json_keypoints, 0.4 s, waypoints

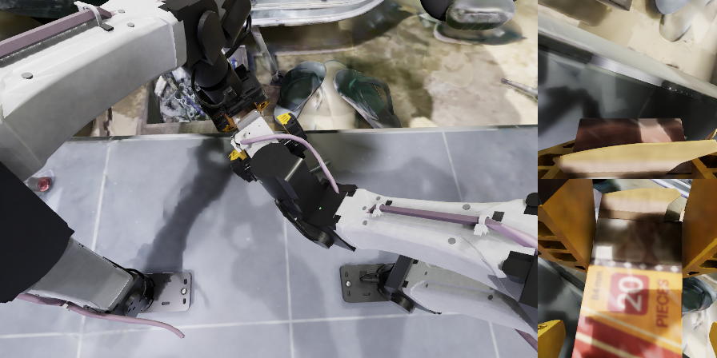R 290 4 255, 85 30 -43, 45 -82 34, 93. L 328 33 278, 7 -29 -96, 43 -86 29, 52. Camera 55 5 719, 30 -3 -95, -4 -100 2
{"right": {"points": [187.6, -31.8, 306.4, 264.6, 50.4, 236.2, 315.9, -42.7, 274.5]}, "left": {"points": [319.7, 67.2, 392.5, 342.9, 2.0, 288.0, 312.4, 63.5, 267.5]}}

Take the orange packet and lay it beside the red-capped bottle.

{"right": {"points": [170.9, -43.9, 324.6, 244.6, 38.6, 251.6, 294.5, -59.0, 278.9]}, "left": {"points": [350.4, 115.4, 399.9, 358.1, 51.8, 293.0, 337.4, 114.1, 275.9]}}
